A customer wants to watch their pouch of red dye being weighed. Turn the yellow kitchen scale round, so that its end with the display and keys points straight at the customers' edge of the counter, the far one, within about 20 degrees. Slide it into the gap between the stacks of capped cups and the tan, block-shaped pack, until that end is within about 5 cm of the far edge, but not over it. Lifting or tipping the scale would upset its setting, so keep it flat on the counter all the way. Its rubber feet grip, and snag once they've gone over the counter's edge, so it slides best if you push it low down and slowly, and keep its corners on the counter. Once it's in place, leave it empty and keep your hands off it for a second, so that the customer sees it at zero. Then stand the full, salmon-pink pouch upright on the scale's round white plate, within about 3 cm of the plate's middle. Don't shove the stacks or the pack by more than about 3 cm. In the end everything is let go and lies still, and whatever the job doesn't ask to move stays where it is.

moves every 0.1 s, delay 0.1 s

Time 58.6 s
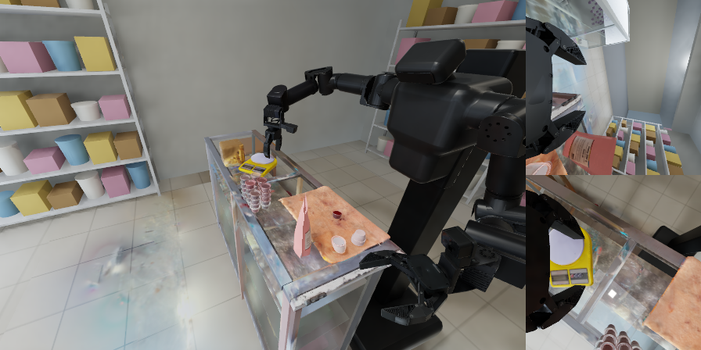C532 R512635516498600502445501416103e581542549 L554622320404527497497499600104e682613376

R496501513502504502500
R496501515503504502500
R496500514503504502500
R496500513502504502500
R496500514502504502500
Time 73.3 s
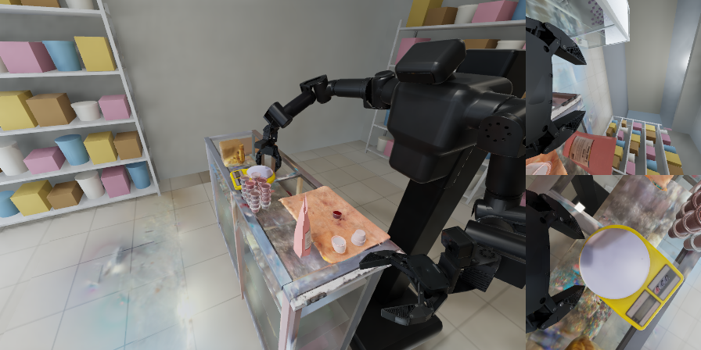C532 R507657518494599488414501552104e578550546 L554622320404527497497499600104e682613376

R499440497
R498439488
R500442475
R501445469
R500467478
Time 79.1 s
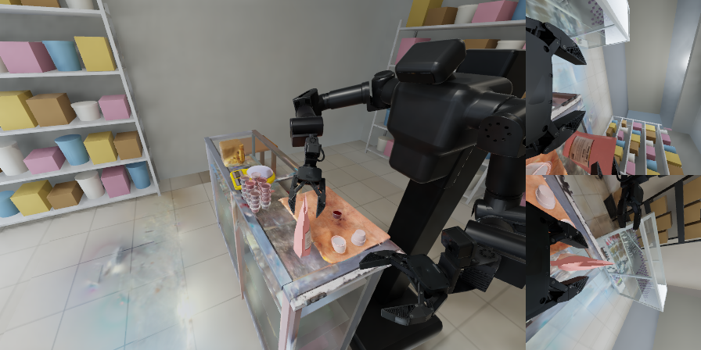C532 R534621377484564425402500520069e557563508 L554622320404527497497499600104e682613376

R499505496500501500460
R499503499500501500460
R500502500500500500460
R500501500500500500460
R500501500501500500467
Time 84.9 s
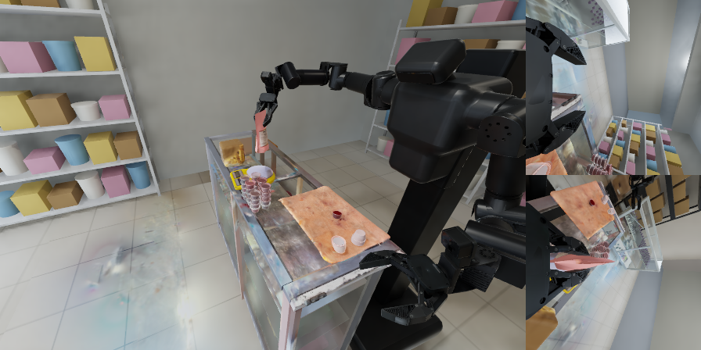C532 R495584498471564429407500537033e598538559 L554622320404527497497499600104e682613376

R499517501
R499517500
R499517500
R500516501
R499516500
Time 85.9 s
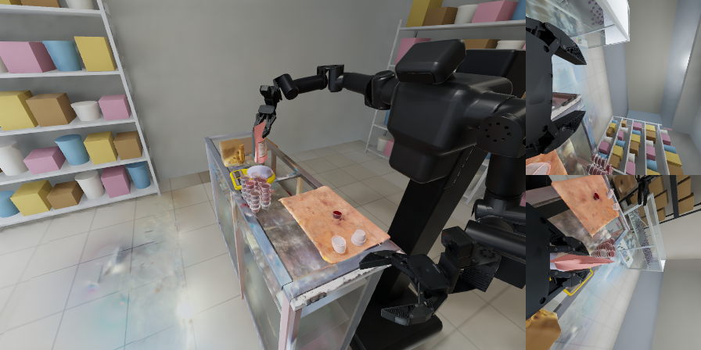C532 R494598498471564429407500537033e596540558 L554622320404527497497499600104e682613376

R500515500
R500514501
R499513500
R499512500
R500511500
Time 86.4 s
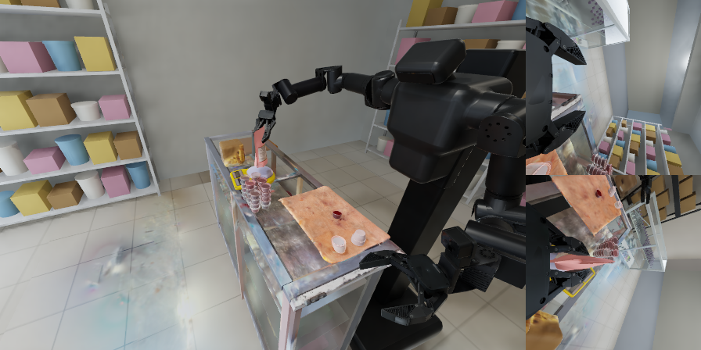C532 R494604498471564429407500537033e595541558 L554622320404527497497499600104e682613376

R500510500
R500510500
R500509500
R500508500
R500507500
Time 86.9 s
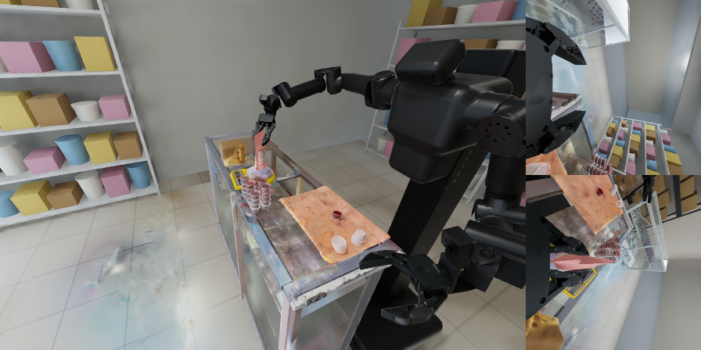C532 R494608498471564429407500537033e594542557 L554622320404527497497499600104e682613376

R500505500
R500505500
R500506500
R500507500
R500506501
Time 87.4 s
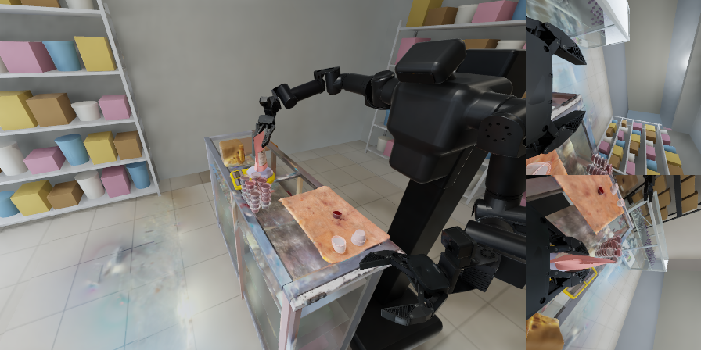C532 R493610498471564429407500537033e593543557 L554622320404527497497499600104e682613376

R500506500
R500506500
R500507500
R500506500
R500506500
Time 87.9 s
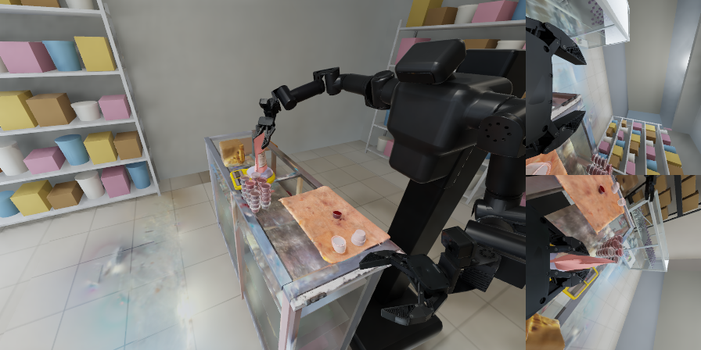C532 R493612498471564429407500537033e593543557 L554622320404527497497499600104e682613376

R500506500
R500504500
R500502500
hold
hold
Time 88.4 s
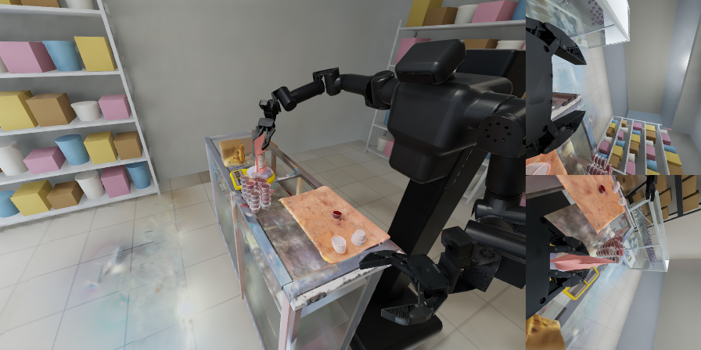C532 R493613498471564429407500537033e592544557 L554622320404527497497499600104e682613376

R500503500
R500504500
R500503500500500500533
R500502500500500500533
R501502501500500500529
R501502501500500500512
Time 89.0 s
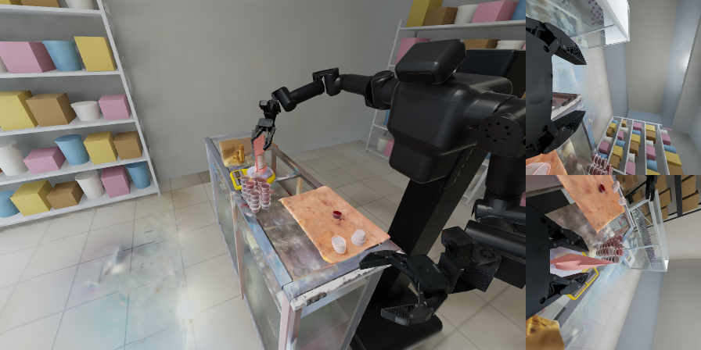C532 R493613498471564429407500537062e592544556 L554622320404527497497499600104e682613376

R501503501
R501502501
hold
hold
R506489514500500499524
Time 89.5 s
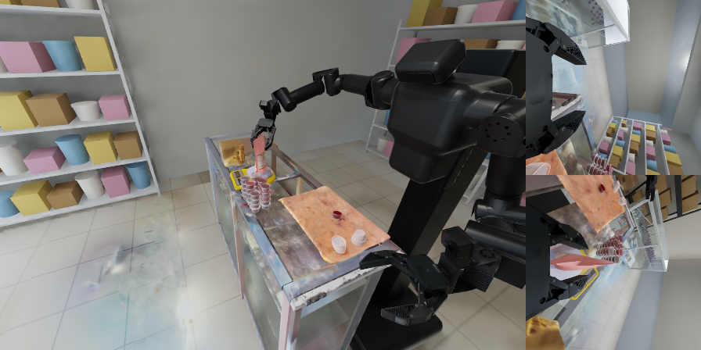C532 R493614498471564429407500537064e593543557 L554622320404527497497499600104e682613376

R511476527500500500524
R512464538500501501527
R515461539500501501515
R515459541500501501514
R515459542500500501509
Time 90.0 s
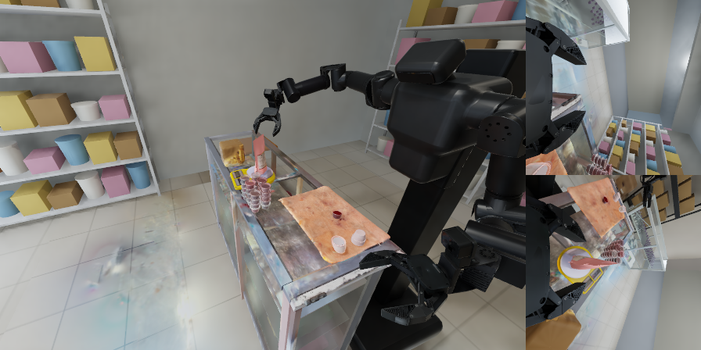C532 R500601514472564429407501537095e601539560 L554622320404527497497499600104e682613376

R507474526500500501506
R500490510
R500499498
hold
hold
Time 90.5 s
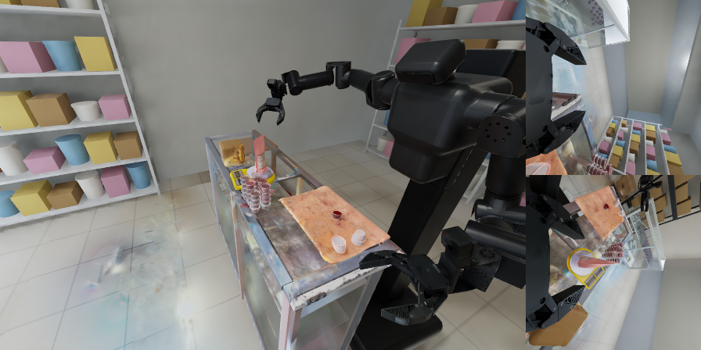C532 R503593523471564429407500538103e606536562 L554622320404527497497499600104e682613376

hold
hold
hold
hold
hold
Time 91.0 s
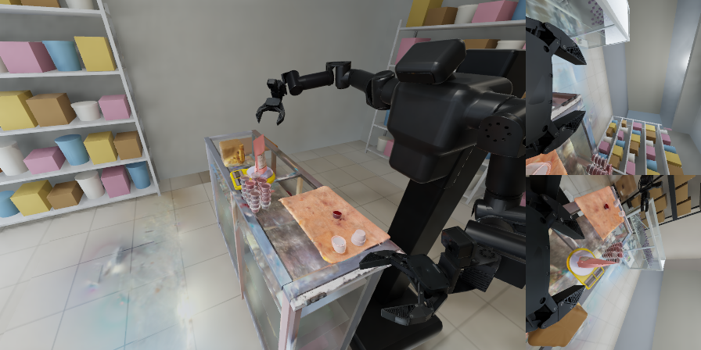C532 R503593522471564429407500538103e606536562 L554622320404527497497499600104e682613376

hold
hold
hold
hold
hold
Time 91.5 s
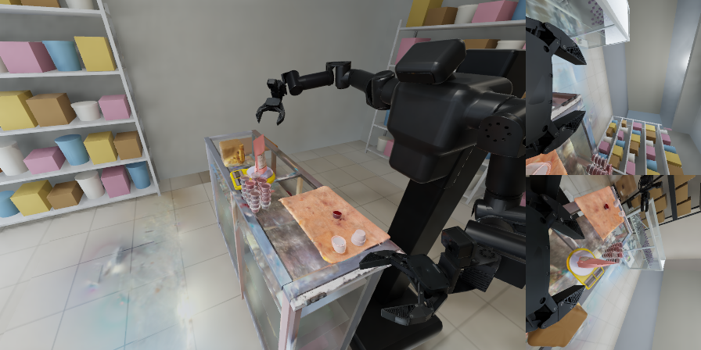C532 R503593522471564429407500537103e606536562 L554622320404527497497499600104e682613376

done
